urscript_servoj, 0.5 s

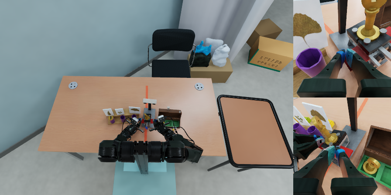R joints 12 40 -58 86 53 -6 7, 302 -71 128, 74 52 -43, 46 -86 -23, 0. L joints -12 -11 36 42 -10 -10 -28, 336 33 65, 79 -55 -29, -57 -82 -1, 0. Camera -179 -37 1311, 50 2 -87, 1 -100 -1
servoj([0.2024, 0.7023, -1.0108, 1.4979, 0.9317, -0.1012, 0.1297]) # right
rq_move(255) # right
servoj([-0.2024, -0.1877, 0.6214, 0.7382, -0.1743, -0.1727, -0.4862]) # left
rq_move(255) # left

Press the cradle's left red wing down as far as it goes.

servoj([0.2050, 0.6983, -1.0033, 1.5137, 0.9354, -0.1098, 0.1113]) # right
servoj([-0.2514, -0.1315, 0.6430, 0.5515, -0.1566, -0.1772, -0.5806]) # left
